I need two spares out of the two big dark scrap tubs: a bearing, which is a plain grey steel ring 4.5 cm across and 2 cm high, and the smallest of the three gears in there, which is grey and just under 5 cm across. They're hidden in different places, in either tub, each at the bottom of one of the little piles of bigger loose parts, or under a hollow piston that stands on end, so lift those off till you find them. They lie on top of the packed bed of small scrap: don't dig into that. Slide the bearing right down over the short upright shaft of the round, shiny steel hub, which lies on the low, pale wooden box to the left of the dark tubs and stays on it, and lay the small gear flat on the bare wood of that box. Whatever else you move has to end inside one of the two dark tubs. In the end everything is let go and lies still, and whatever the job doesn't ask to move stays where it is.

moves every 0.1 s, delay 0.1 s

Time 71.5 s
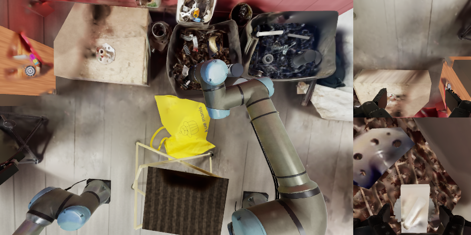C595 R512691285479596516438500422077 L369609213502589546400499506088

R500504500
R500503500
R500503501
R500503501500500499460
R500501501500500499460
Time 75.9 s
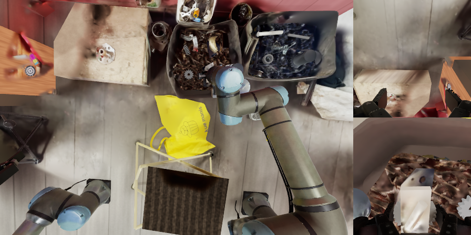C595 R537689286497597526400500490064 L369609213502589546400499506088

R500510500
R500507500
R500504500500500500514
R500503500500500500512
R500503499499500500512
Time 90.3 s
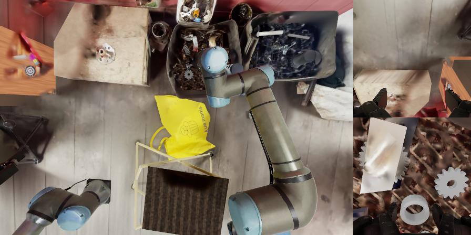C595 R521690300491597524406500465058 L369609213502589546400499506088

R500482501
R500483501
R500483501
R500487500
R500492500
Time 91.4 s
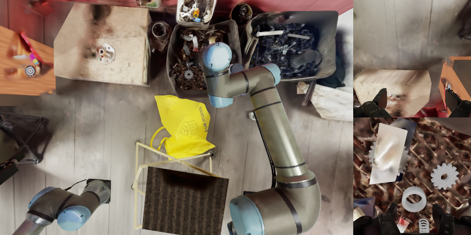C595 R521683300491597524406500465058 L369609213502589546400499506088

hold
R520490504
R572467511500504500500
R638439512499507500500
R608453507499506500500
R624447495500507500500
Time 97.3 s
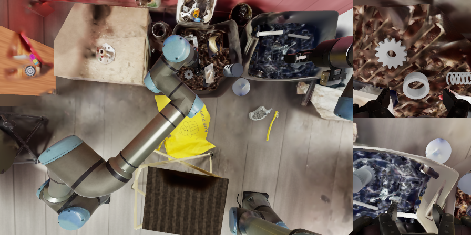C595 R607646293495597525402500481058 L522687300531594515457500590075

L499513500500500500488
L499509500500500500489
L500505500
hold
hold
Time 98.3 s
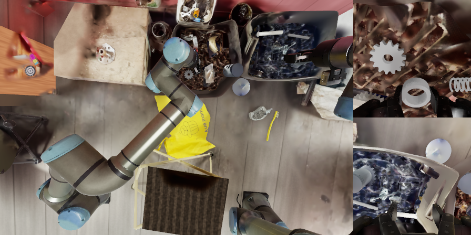C595 R607646293495597525402500481058 L522691301531594515457500590044

L499501500500500500460
L499495500
L499490500
L499485500
L501480501
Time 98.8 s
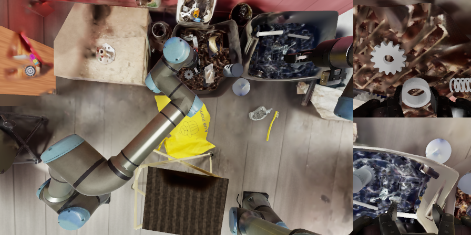C595 R607646293495597525402500481058 L522690300530594514457500590044

L501479501
L500480501
L500480501
L500479501
L501479501
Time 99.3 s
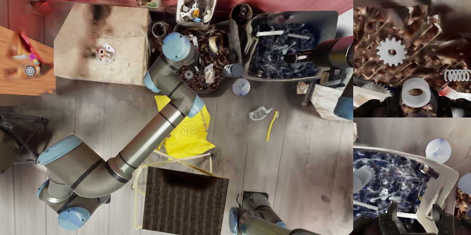C595 R607646293495597525402500481058 L522683300530594514457500590044

L500479501
L500480501
L500480501
L500480501
L500479501
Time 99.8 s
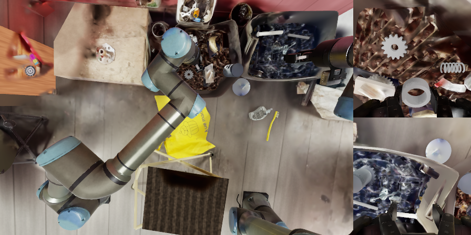C595 R607646293495597525402500481058 L522676300530594514457500590044

L500484501
L500490501
L500495500
L500495501
L500495501
L500495501
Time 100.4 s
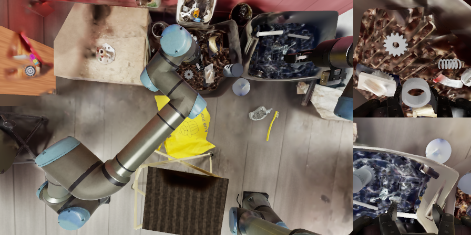C595 R607646293495597525402500481058 L522673301531594515457500590044

L500497500
L500497500
hold
hold
hold
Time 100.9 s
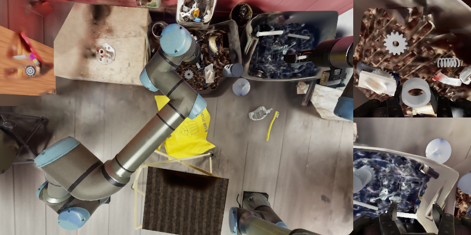C595 R607646293495597525402500481058 L522672301531594515457500590044

hold
L489498505499497500490
L459493517499490500490
L415487531499481500490
L375482538500473501490
L348480533500468501490
L398487518500478500490
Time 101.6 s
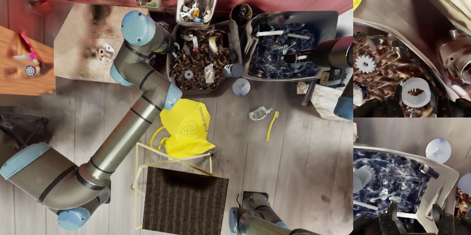C595 R607646293495597525402500481058 L482667313524594523431500573044

L394488509501477500490
L381491501501475500490
L396492499500478500490
L414493492500482499490
L424497488500483499490
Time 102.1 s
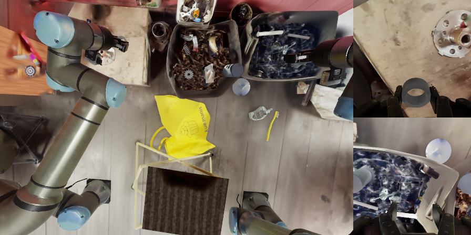C595 R607646293495597525402500481058 L438662314516594530411500547044

L422497487501483500490
L467498493501493500490
L492500499
hold
hold
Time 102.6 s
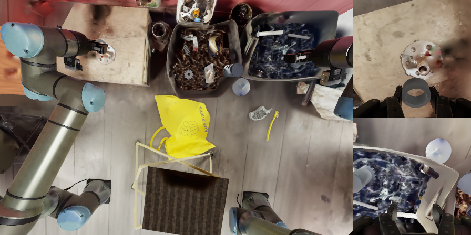C595 R607646293495597525402500481058 L418661311511594532406500533044

hold
L496503498
L492505497
L488507495
L489505495
L491507495
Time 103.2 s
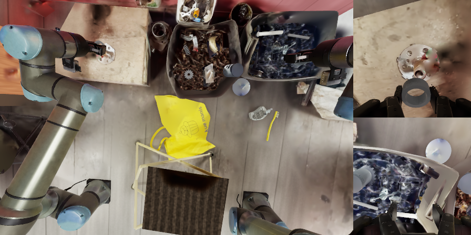C595 R607646293495597525402500481058 L415663310511594532406500533044

L493508497
L496510498
L498510499
L500512499
L500512500
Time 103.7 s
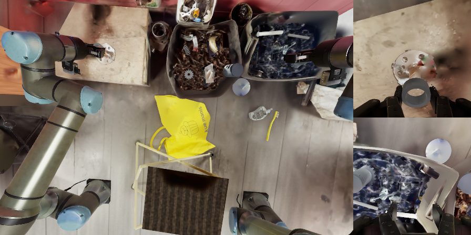C595 R607646293495597525402500481058 L413667309512594533406500533044

L500513499
L500513499
L500515499
L500516500
L500517500
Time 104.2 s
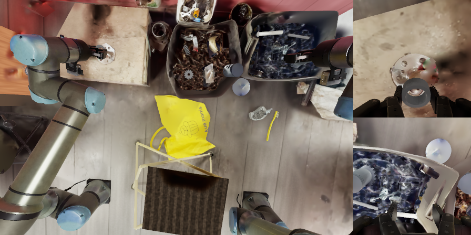C595 R607646293495597525402500481058 L413672309512594533406500533044

L500517499
L500516499
L500515499
L500512500
L500508499
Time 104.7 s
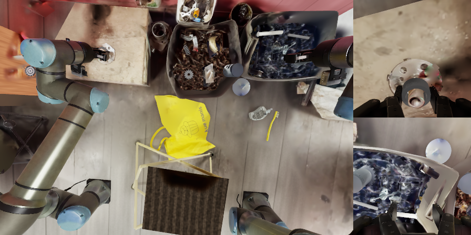C595 R607646293495597525402500481058 L413677309512594533406500533044

L500505499
L500504499499500500518
L500503500499500500518
L500503500499500500518
L500501500500500500515
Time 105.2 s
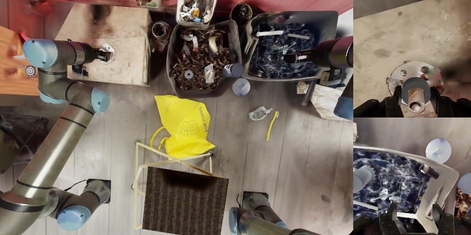C595 R607646293495597525402500481058 L413678309512594532406500533061

L500497500
L500492500
L500488500
L500485500
L500485500
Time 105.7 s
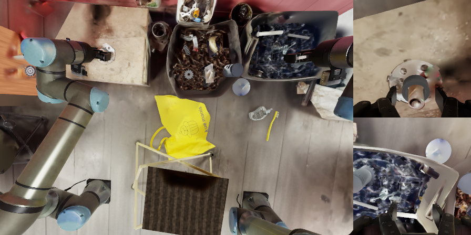C595 R607646293495597525402500481058 L413676309511594532406500533062

L500485500
L500485501
L500485500
L500489501
L500494500
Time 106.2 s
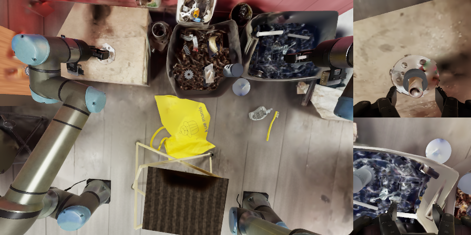C595 R607646293495597525402500481058 L413671309511594532406500534062

L500497501
hold
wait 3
L532480495500506500500
L590445482501519500500
L613431473501524499500
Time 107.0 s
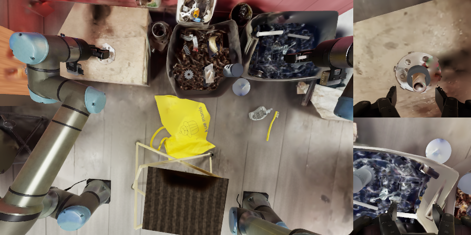C595 R607646293495597525402500481058 L425663307514594531409500541062

L572455480501516499500
L520488493500504500500
hold
hold
hold
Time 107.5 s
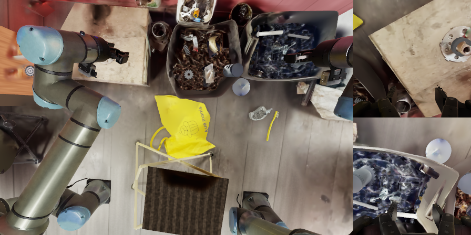C595 R607646293495597525402500481058 L442652302519594530415500553062

hold
L522507498500504500500
L574524494500514499500
L637546482501526499500
L606538484501521499500
L615543471501523499500
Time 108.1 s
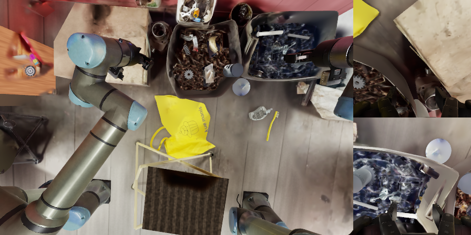C595 R607646293495597525402500481058 L478663297526593525430500572062

L616545462501523499500
L600539466501519500500
L554524478500511500500
L519509492500504500500
L515507494500503500500
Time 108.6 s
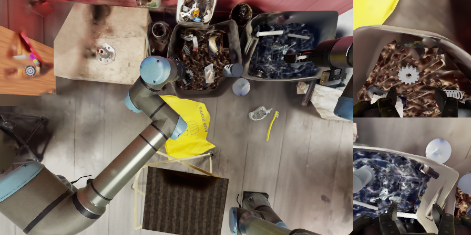C595 R607646293495597525402500481058 L512676285532593519449500586062

hold
hold
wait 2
L501506501
L502511501
L503515502
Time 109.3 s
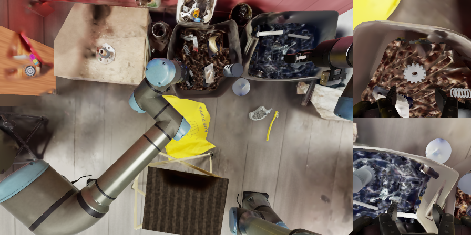C595 R607646293495597525402500481058 L513678285532593519449500586062

L502515501
L502516502
L502515501
L502516501
L502514501
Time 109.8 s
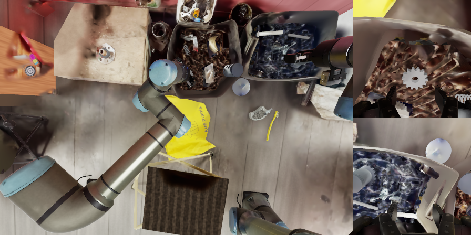C595 R607646293495597525402500481058 L514684286532593519449500586062

L501516501
L500516500
L500516500
L500515500
L500510500
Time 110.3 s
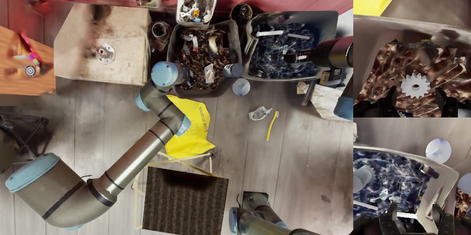C595 R607646293495597525402500481058 L514690286532593519449500586062

L499506499
L499503499
L499502500
L500501500500500500460
L500501500500500500460
